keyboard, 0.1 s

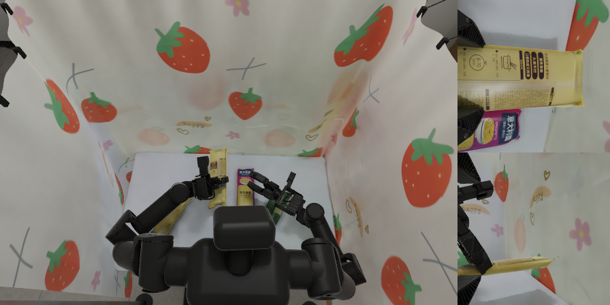R 86 1152 504, -84 0 53, 1 100 0, 108. L -42 1239 526, 26 83 50, 95 -30 1, 75. Camera 1333, 1 88 48, 100 -1 0

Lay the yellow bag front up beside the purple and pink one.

L> d4 r7 s3 l4 x16
